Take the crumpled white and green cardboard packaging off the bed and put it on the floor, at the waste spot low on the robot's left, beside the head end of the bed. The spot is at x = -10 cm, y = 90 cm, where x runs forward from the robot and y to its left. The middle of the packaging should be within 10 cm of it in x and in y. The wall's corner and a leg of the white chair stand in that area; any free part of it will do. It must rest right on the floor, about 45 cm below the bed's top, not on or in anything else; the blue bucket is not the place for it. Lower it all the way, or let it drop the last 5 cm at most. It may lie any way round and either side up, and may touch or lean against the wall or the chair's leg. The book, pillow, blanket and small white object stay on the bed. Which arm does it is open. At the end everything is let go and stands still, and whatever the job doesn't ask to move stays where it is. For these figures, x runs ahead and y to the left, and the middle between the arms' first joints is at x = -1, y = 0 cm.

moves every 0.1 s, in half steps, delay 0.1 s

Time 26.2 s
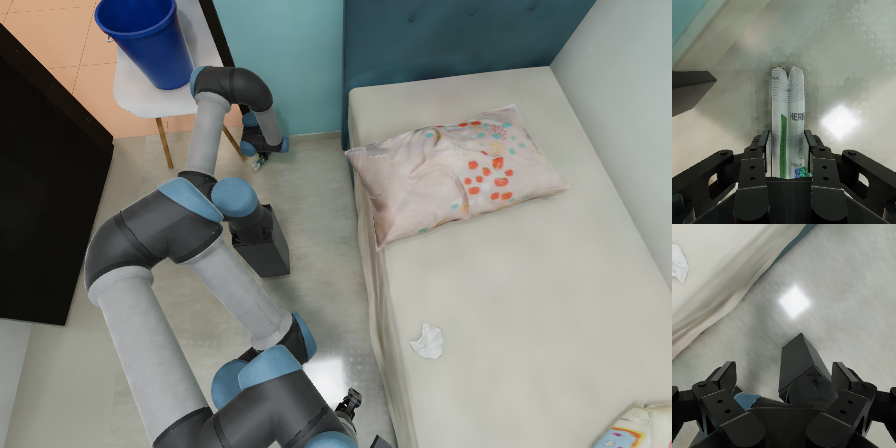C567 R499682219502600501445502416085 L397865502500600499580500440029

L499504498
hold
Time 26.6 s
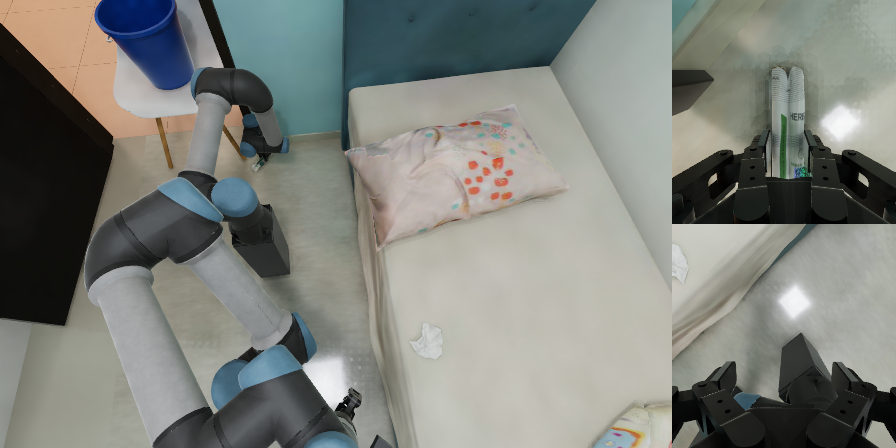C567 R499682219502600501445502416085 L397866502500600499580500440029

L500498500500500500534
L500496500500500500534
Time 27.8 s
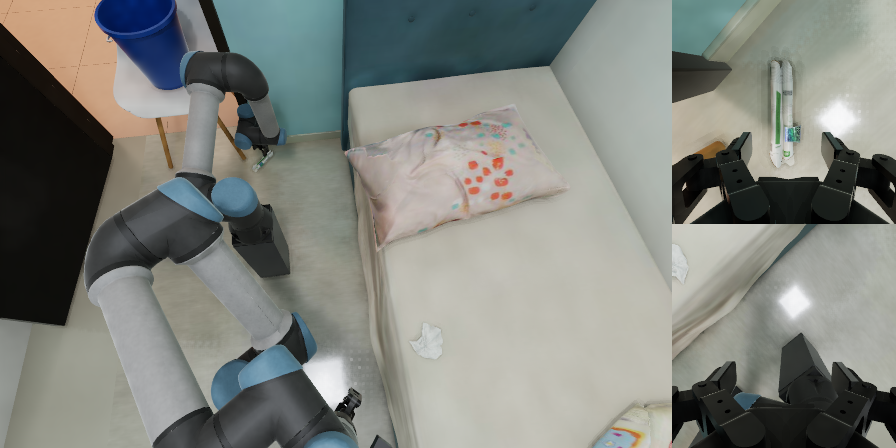C567 R499682219502600501445502416085 L396844499500600499580499440062

L496452488
L497474495
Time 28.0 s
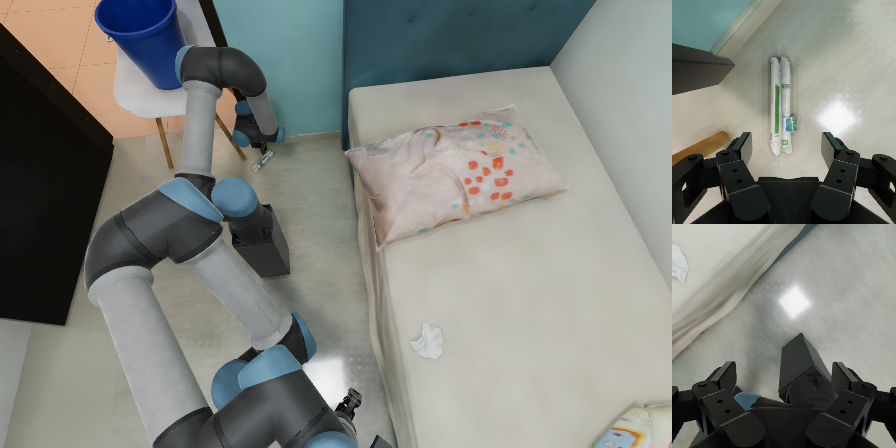C567 R499682219502600501445502416085 L396840497500600499580499440062

L499486498
L500492500
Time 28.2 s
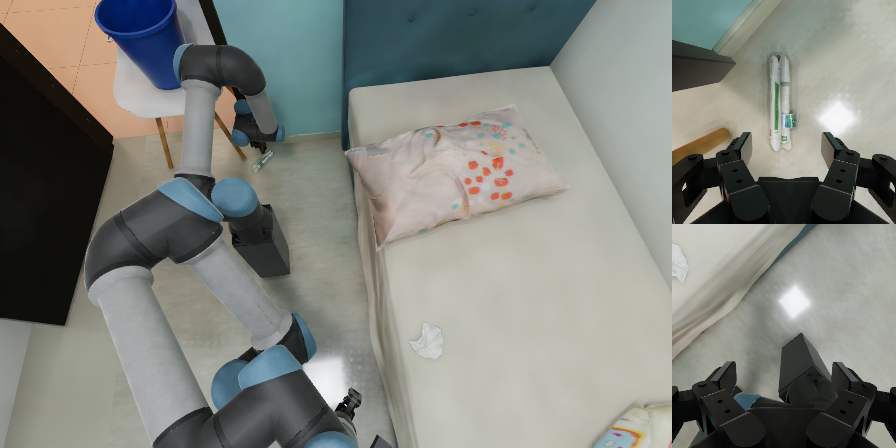C567 R499682219502600501445502416085 L396839497500600499580499440062

L501494502
hold
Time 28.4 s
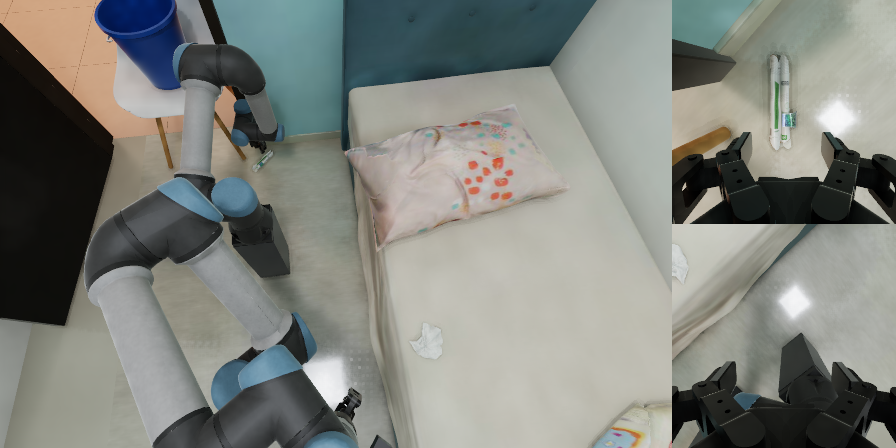C567 R499682219502600501445502416085 L396838497500600499580500440062

hold
hold
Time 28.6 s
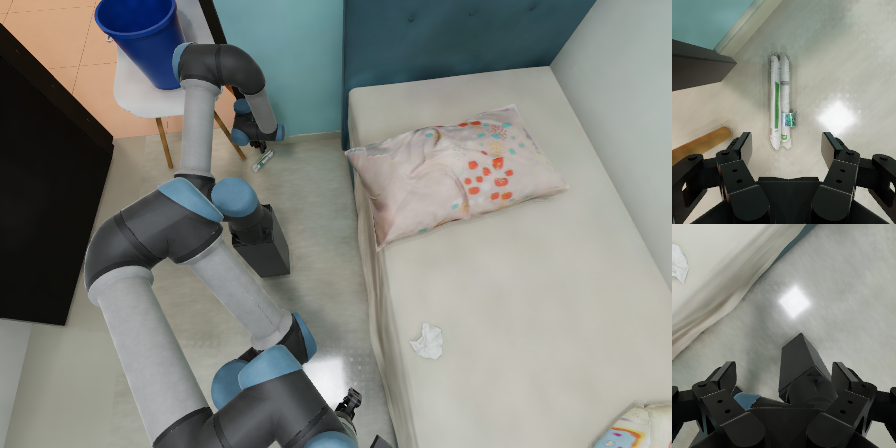C567 R499682219502600501445502416085 L396838497500600499580500440062

hold
hold
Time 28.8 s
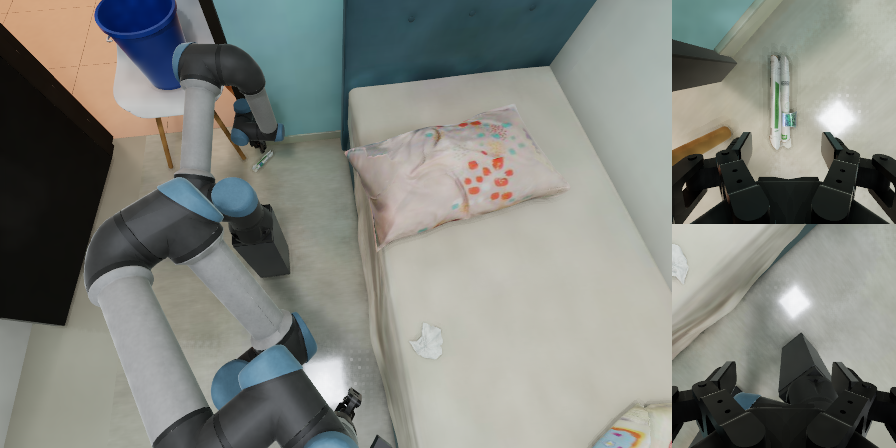C567 R499682219502600501445502416085 L396838497500600499580499440062

hold
hold
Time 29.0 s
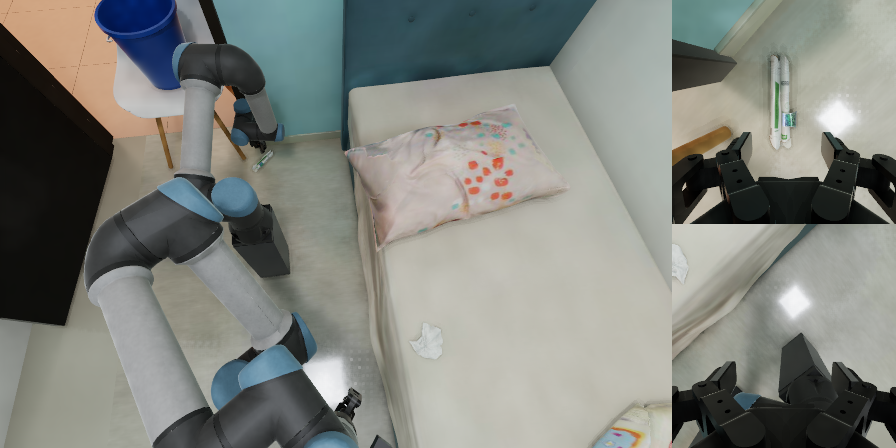C567 R499682219502600501445502416085 L396838497500600499580499440062

hold
hold
